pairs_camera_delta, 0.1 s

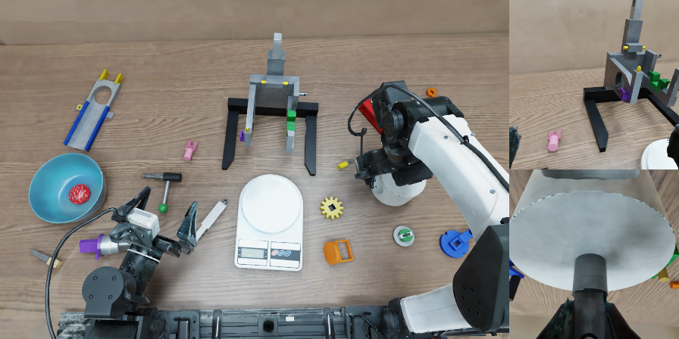R 327 -1 700, 48 30 83, -12 -91 40, 16. L -157 57 616, 32 -86 38, 94 27 -19, 90. Camera 792, -1 -35 -94

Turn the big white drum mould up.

R: position x=+5 y=-12 z=-13 rotation rx=+2.7 ry=+1.8 rz=-0.8 grip=-16 | L: position x=+0 y=+0 z=+0 grip=+1
